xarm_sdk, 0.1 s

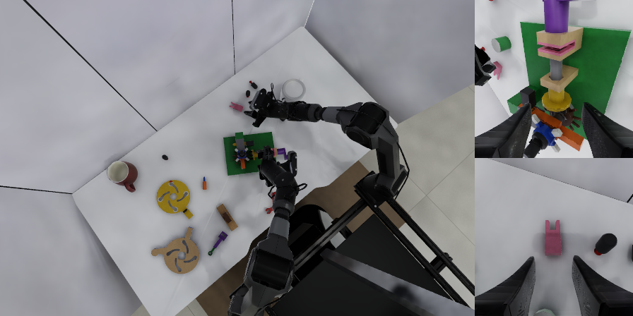R 516 -148 46, 68 33 -65, 44 -90 0, 37. L 328 -42 89, 58 -11 -80, -70 44 -57, 52. Camera 240 140 1022, 15 -12 -98, -63 -78 0
right.set_servo_cartesian([516.3, -148.0, 45.8, -179.9, -49.1, 26.2])
right.set_gripper_position(314)
left.set_servo_cartesian([328.1, -41.5, 88.6, -144.9, 10.3, -114.9])
left.set_gripper_position(443)

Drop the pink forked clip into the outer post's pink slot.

right.set_servo_cartesian([521.2, -146.0, 43.0, -179.8, -49.2, 26.0])
right.set_gripper_position(308)
left.set_servo_cartesian([328.4, -41.6, 88.6, -144.9, 10.3, -115.0])
